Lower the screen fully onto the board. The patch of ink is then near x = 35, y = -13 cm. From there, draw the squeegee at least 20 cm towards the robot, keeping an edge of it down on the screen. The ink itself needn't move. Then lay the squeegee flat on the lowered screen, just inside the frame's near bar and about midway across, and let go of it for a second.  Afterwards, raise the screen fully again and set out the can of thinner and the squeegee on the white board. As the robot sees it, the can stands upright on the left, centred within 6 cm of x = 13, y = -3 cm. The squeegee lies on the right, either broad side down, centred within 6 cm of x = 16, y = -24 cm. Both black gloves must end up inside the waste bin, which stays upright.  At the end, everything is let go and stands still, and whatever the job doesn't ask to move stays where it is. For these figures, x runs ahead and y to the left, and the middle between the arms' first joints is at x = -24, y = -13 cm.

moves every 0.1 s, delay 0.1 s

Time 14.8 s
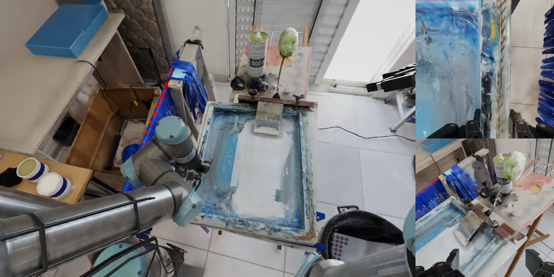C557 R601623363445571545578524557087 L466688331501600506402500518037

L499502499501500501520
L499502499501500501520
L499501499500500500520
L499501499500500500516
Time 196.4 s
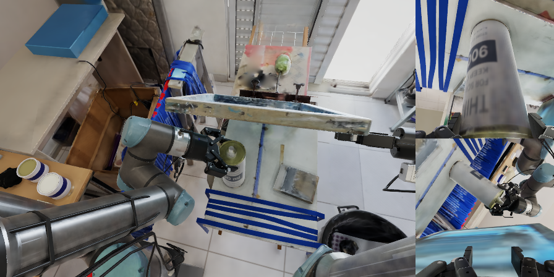C557 R569629328407515534469421447055 L504652328576564507491500600087

L485485499
L484483499
L484482499
L483481499
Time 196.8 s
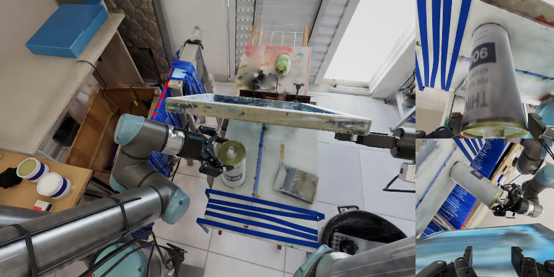C557 R569629328407515534469421447055 L500648327576564507491500600087

L483481499
L483481499
L483481499
L483481499
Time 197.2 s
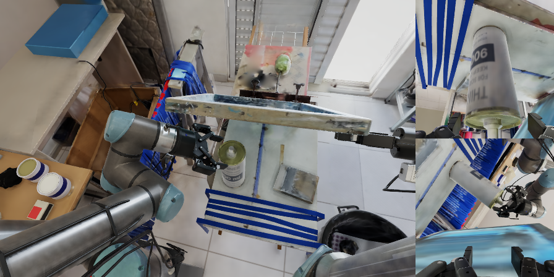C557 R569629328407515534469421447055 L496644327576564507491500600087

L486484499
L490489499
L494493500
L497496500
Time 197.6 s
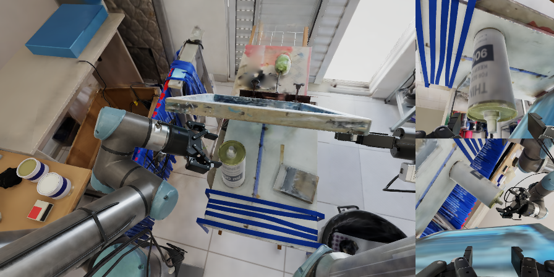C557 R569629328407515534469421447055 L493641327576564507491500600087

L498497500
L499498500
hold
hold
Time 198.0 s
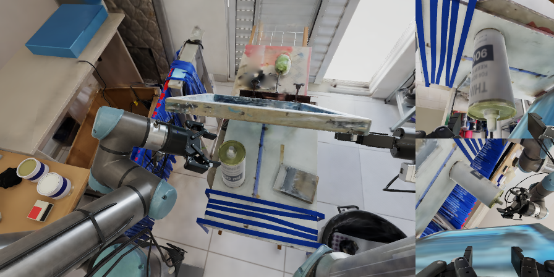C557 R569629328407515534469421447055 L493640327576564507491500600087

hold
hold
hold
hold
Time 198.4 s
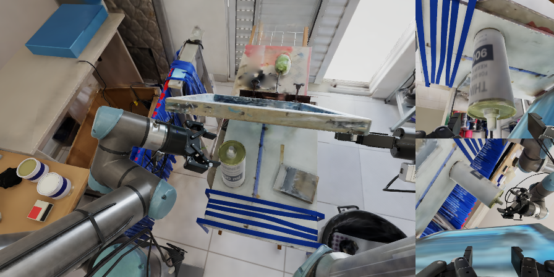C557 R569629328407515534469421447055 L493640327576564507491500600087

hold
hold
hold
hold
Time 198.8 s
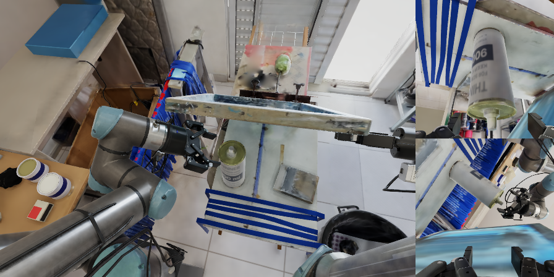C557 R569629328407515534469421447055 L493640327576564507491500600087

hold
hold
hold
hold
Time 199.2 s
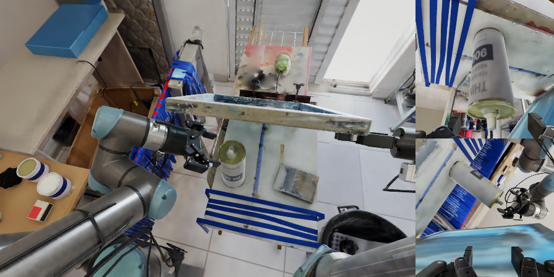C557 R569629328407515534469421447055 L493640327576564507491500600087

done
